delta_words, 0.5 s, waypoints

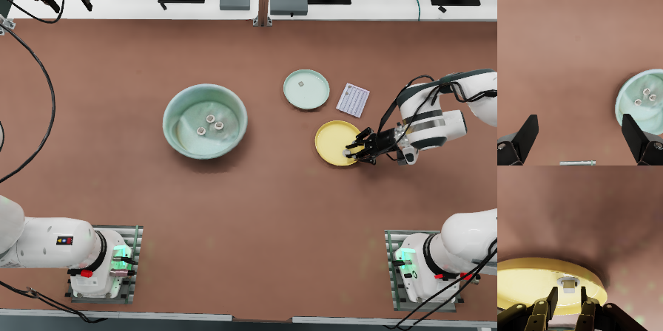R 362 1011 410, -67 74 4, -8 -1 -100, 34. L -480 621 671, 5 100 3, 100 -5 0, 89. Camera 1038, -1 94 33, 100 1 0

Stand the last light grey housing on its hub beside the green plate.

R down 1 tipaway 0 close 3
